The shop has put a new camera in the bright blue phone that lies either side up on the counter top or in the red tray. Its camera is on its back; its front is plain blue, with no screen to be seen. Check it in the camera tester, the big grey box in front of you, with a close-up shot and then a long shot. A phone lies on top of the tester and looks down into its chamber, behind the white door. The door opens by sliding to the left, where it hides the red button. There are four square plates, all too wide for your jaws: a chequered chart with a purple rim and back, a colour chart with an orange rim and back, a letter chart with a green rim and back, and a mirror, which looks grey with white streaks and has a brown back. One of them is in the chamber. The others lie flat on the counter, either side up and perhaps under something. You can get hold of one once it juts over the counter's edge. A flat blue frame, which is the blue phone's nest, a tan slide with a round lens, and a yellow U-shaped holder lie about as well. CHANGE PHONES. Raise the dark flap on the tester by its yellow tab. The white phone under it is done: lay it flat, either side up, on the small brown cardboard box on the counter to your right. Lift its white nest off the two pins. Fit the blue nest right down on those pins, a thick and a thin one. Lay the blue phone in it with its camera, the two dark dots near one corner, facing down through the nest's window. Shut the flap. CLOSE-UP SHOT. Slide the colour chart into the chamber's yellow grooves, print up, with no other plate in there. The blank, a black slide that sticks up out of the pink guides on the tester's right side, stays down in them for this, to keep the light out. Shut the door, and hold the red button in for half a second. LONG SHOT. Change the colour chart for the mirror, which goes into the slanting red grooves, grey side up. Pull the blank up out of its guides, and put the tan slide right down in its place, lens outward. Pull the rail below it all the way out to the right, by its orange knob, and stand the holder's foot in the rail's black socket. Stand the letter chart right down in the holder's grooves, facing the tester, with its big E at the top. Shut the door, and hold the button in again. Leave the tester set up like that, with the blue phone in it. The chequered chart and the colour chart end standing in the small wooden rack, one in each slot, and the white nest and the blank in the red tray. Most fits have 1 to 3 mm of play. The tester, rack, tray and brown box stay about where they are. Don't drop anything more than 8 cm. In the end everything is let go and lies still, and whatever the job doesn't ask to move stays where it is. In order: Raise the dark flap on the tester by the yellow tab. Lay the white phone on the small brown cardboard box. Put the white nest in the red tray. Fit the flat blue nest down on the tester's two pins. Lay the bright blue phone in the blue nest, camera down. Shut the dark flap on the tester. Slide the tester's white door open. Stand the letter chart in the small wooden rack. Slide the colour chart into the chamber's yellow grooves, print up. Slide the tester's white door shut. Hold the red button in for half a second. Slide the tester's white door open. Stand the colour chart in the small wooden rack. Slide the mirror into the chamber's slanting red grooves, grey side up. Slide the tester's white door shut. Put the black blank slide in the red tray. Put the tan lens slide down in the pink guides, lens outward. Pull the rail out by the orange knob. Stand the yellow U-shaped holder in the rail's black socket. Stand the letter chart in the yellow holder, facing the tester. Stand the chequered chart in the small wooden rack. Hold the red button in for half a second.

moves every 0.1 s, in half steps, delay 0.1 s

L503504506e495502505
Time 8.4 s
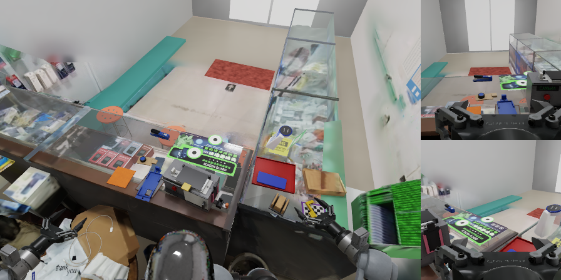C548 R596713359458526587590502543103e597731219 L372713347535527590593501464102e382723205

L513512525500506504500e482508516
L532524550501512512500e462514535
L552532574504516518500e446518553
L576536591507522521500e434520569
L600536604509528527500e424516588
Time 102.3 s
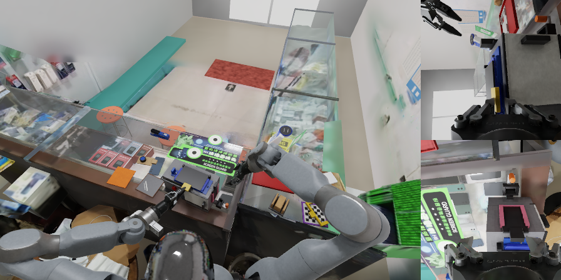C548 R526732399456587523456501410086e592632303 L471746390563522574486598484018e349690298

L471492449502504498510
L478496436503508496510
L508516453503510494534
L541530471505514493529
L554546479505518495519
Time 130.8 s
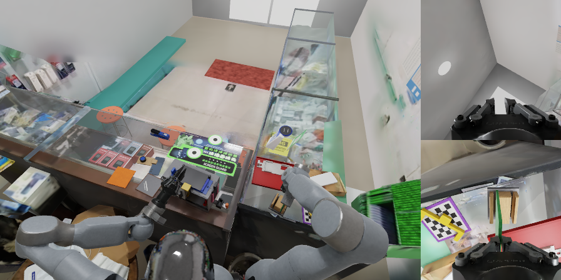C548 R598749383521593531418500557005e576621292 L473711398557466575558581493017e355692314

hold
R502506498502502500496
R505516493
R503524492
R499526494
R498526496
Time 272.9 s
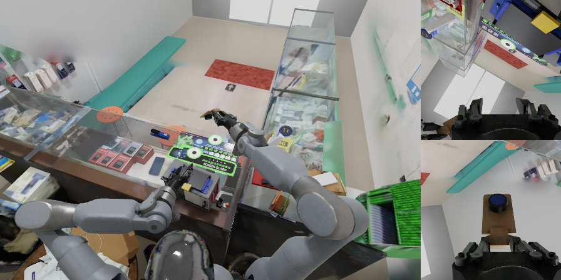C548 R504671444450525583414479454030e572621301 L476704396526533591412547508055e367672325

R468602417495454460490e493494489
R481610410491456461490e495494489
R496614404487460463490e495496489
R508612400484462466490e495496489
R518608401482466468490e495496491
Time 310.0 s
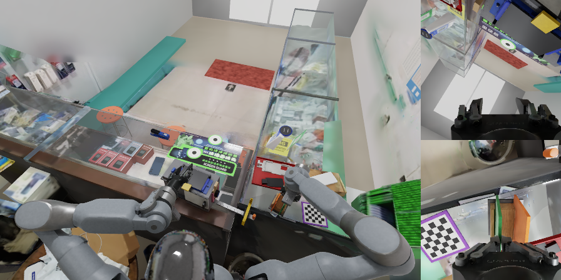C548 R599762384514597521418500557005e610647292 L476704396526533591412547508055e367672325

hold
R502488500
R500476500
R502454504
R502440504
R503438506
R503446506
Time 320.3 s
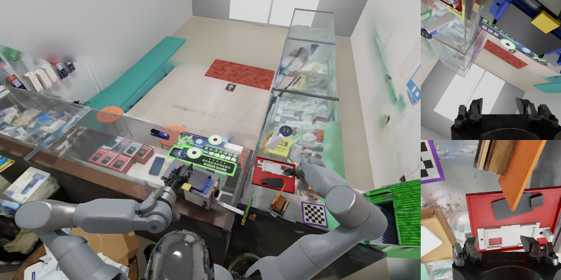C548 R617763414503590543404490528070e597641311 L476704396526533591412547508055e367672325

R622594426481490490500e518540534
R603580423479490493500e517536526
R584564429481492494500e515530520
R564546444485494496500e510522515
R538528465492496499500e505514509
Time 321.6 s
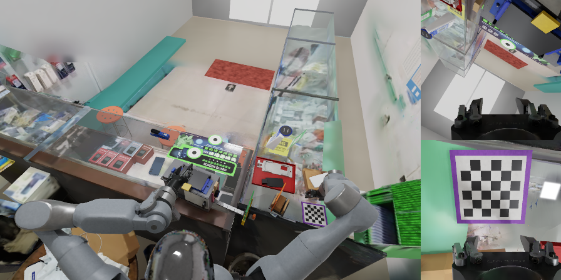C548 R642784396505596527402500518070e601651319 L476704396526533591412547508055e367672325

R500530500
R500520502
R501520506e496510517
R499518492e495502511
R498508480
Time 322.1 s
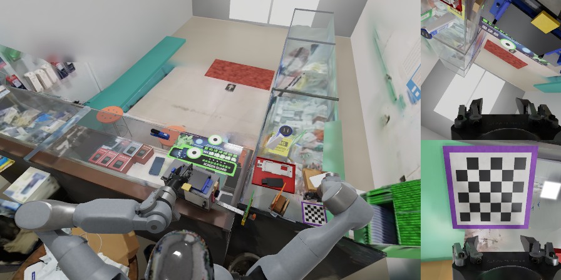C548 R642790396505596527402499518070e602654322 L476704396526533591412547508055e367672325

R496502484
R492500487500498500500
R492500487500496500500
R494502485
R495502491
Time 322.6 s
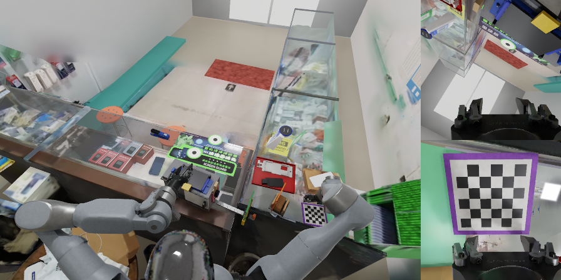C548 R641790393504596527401500517070e602652321 L476704396526533591412547508055e367672325

R495500491498496500500
R495500489
R494502487500496500500
R495502489
R495502493
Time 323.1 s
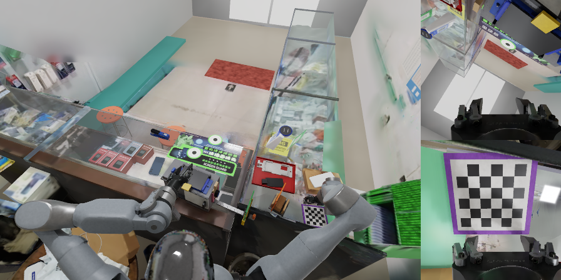C548 R641790391504596527401500514070e602652320 L476704396526533591412547508055e367672325

R497502494
R498502496
R498500496
R498500496
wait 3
R494500483500494500500
R490500467500488500500
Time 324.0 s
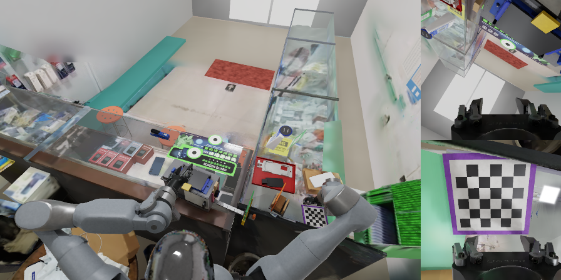C548 R640790390503596527401500512070e602651319 L476704396526533591412547508055e367672325

R489502461500488500500
R490502465500488500500
R490502471498490500500
R493502473498494500500
R497480488
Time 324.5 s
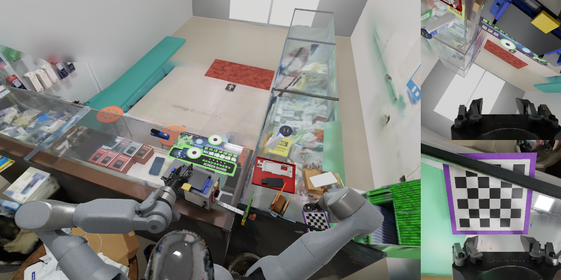C548 R638790382501596528400500502070e601647315 L476704396526533591412547508055e367672325

R498460500
R501446510
R503446506
R502468502
R502488502
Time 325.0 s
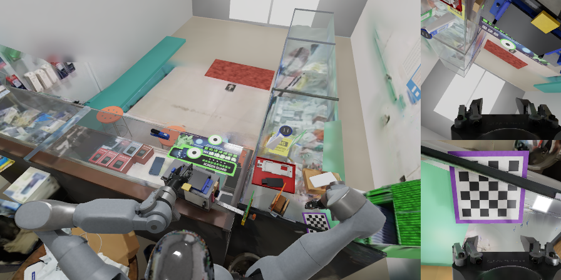C548 R637781382501596527400500502070e598643312 L476704396526533591412547508055e367672325

hold
hold
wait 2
R506490501502500500500e499496494
R520464501506504499500e495484478
R540428499512512499500e491470457
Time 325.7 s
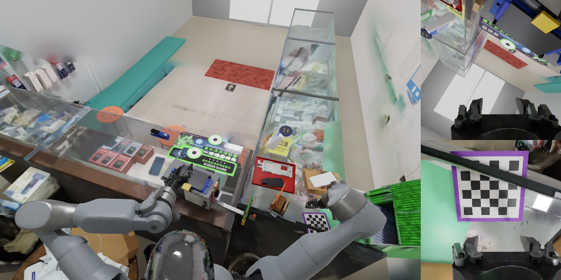C548 R639778382501596528400500503070e597640308 L476704396526533591412547508055e367672325

R558392493520518498500e484456435
R572366479526524499500e477450412
R580350462530530500500e474450392
R585342441535534504500e472456374
R585342421539536507500e471466361
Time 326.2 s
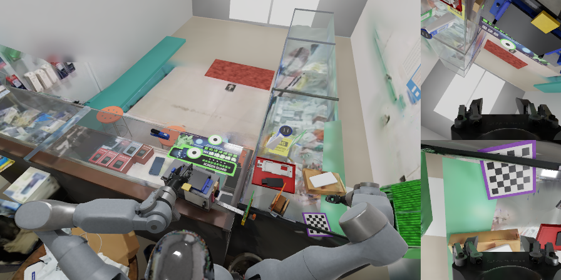C548 R656745375509587549403496525070e592631287 L476704396526533591412547508055e367672325

R582352401541538509500e470480353
R574368386544538511500e469496349
R563390377544536515500e470512353
R551416377542534517500e471524365
R540440386540530515500e473532380
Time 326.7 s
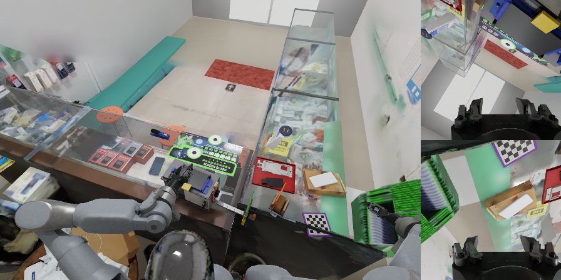C548 R674714347520565573417472548070e585629254 L476704396526533591412547508055e367672325

R528462402534524514500e478534402
R519478427526516513500e485532429
R511488456515510508500e493522459
R508494483506504503500e496510482
R503496496
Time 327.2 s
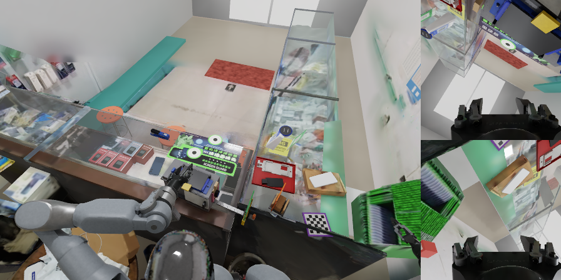C548 R678708331525553581427455552070e581635236 L476704396526533591412547508055e367672325

hold
hold
hold
R503502496502502500500e501504494
R508512483506504501500e502514482
R512528464513508506500e506528467
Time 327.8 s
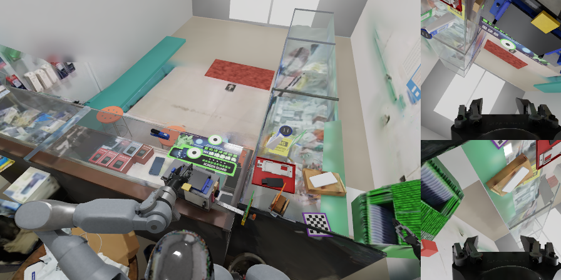C548 R679709330526551582428454552070e581638233 L476704396526533591412547508055e367672325

R512546448519512510500e508544451
R513564440524516513500e508558438
R506582437529518519500e512574432
R497602442533518522500e513590430
R484620452535520524500e513606430
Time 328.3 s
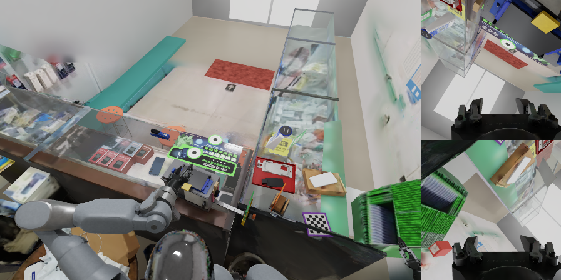C548 R682726315533536587441435549070e584653220 L476704396526533591412547508055e367672325

R468636470536520528500e514618434
R452644490538516530500e515628444
R437648514538514532500e517636456
R422646538536512532500e514640468
R407634562534510532500e514638480
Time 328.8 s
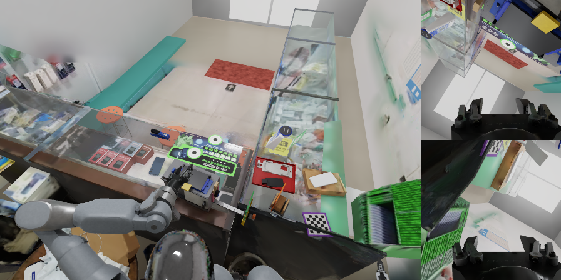C548 R670761312540517590467411531070e587683208 L476704396526533591412547508055e367672325

R397620577532506532500e513634494
R392600590530502531500e513628504
R395580594528502527500e510618515
R397560593525500523500e511604521
R406544586521498522500e509588523
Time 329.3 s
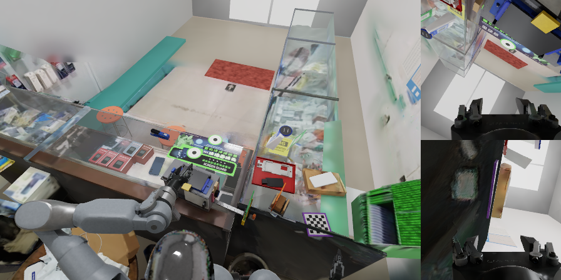C548 R645785333541504591491401509070e590712208 L476704396526533591412547508055e367672325

R423528574516498518500e507570523
R442516556512498513500e504550520
R464508535507498507500e503530512
R486502514e501512506
R497498504
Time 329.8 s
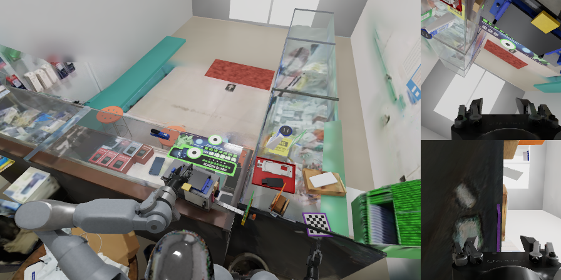C548 R632790345539500592500400500070e591725211 L476704396526533591412547508055e367672325

hold
hold
hold
R503500506500500500484
R505500509500500500484
R505500511500500500475
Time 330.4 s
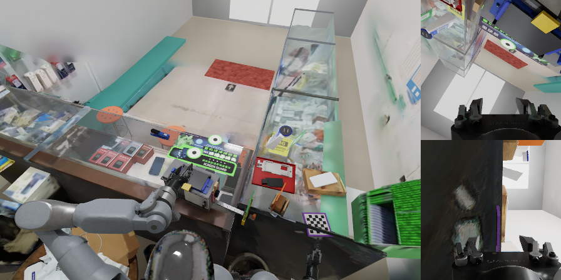C548 R632790346539500592501400500057e591726212 L476704396526533591412547508055e367672325

R507502511500500498484
R510502513500502498481
R510502515500502500488
R510502519500500500479
R513502521500500500484
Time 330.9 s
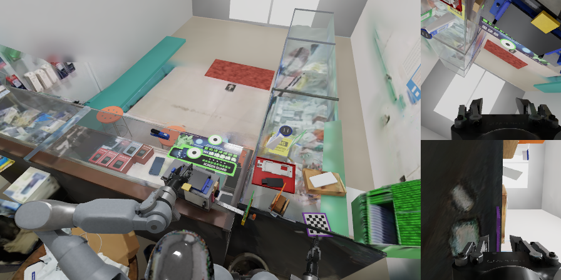C548 R634790350539500592500400500029e593728214 L476704396526533591412547508055e367672325

R513502525500500500490
R513500525
R510500515500500500481
R506502503500500500481
R504502500498500500490
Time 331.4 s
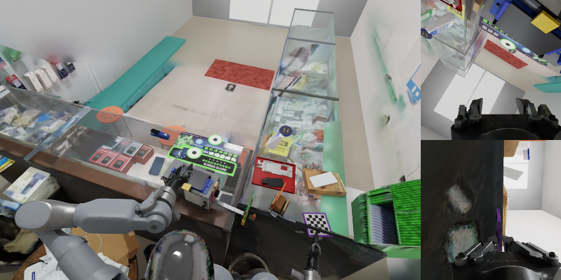C548 R636790354539500592500400499005e595730217 L476704396526533591412547508055e367672325

hold
hold
hold
R496502486
R493502475
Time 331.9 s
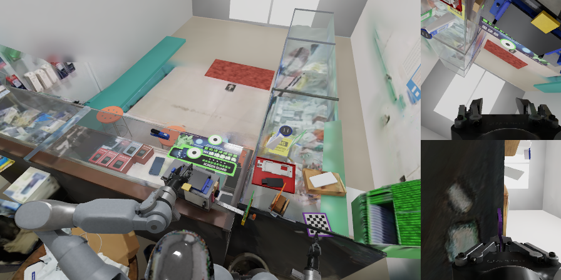C548 R636790353539500592500400500005e594728216 L476704396526533591412547508055e367672325

R487500457
R481500446
R478502434
R477502432
R484502452
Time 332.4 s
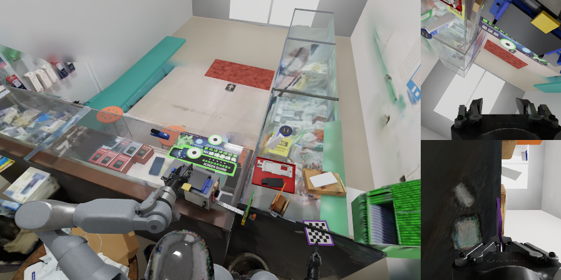C548 R632789340539500592500400500005e590723210 L476704396526533591412547508055e367672325

R487502461
R485500464
R485502462
R488502469
R492502481
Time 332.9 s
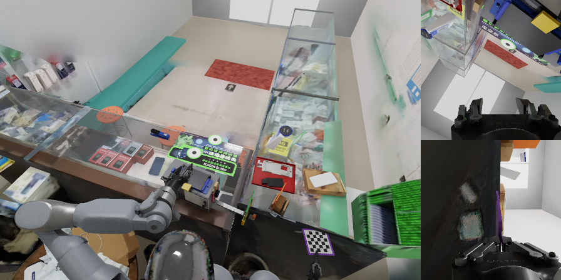C548 R629789331539500592500400500005e586718206 L476704396526533591412547508055e367672325

R494502483
R494500485
R494502485
R494502487
R495500489
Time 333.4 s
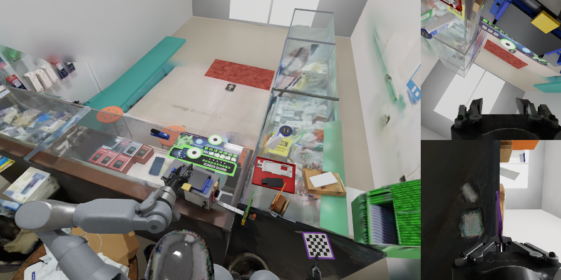C548 R627789328539500592500400500005e584716205 L476704396526533591412547508055e367672325

R495500489
R495500489
R495502493
R498502496
hold
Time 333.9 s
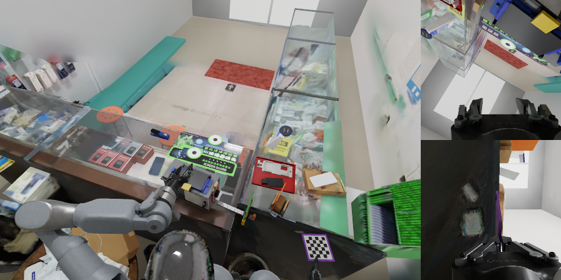C548 R627789326539500592500400500005e582714203 L476704396526533591412547508055e367672325

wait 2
R505486493502502500496e493492495
R522448483502506502496e478462483
R537394473502510504496e460422471
R537342473504510501496e445386466
R519314488504504500496e438364473
